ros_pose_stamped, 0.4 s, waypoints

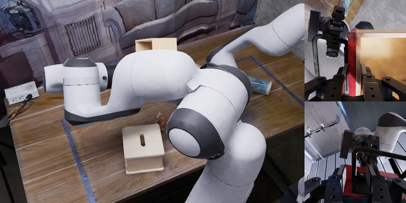R 459 180 351, 7 89 45, -92 -12 37, 29. L 448 232 425, 0 -95 -31, 57 -25 78, 15. Camera -324 591 1178, 62 -31 -72, -44 -90 0
right_pose: {position: {x: 0.4593, y: 0.1800, z: 0.3510}, orientation: {x: -0.265, y: 0.453, z: 0.699, w: 0.486}}
right_gripper: {position: 0.0289}
left_pose: {position: {x: 0.4479, y: 0.2315, z: 0.4246}, orientation: {x: 0.771, y: 0.244, z: -0.177, w: 0.560}}
left_gripper: {position: 0.0150}

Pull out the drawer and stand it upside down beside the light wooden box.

right_pose: {position: {x: 0.4628, y: 0.2062, z: 0.3617}, orientation: {x: -0.274, y: 0.460, z: 0.694, w: 0.481}}
right_gripper: {position: 0.0288}
left_pose: {position: {x: 0.4481, y: 0.2316, z: 0.4245}, orientation: {x: 0.771, y: 0.244, z: -0.178, w: 0.560}}
left_gripper: {position: 0.0000}
